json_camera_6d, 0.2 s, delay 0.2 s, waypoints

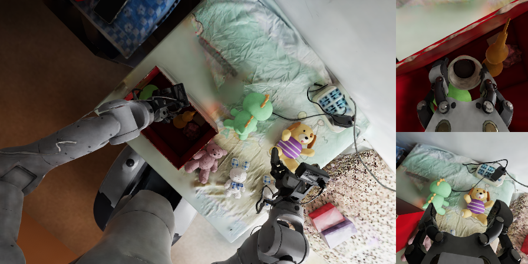R 285 67 638, 31 -85 44, 92 38 8, 121. L -83 -101 748, 48 -31 82, 31 93 17, 66. Camera 810, 1 18 -98
{"right": {"position": [0.285, 0.067, 0.638], "rotation": [0.232, -0.379, -0.896, 0.923, 0.376, 0.080], "gripper": 0.121}, "left": {"position": [-0.083, -0.101, 0.748], "rotation": [0.820, -0.173, -0.545, 0.313, 0.934, 0.174], "gripper": 0.066}}

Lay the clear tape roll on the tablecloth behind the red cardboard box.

{"right": {"position": [0.285, 0.067, 0.638], "rotation": [0.232, -0.379, -0.896, 0.923, 0.376, 0.080], "gripper": 0.121}, "left": {"position": [-0.086, -0.081, 0.681], "rotation": [0.825, -0.173, -0.537, 0.306, 0.937, 0.169], "gripper": 0.025}}
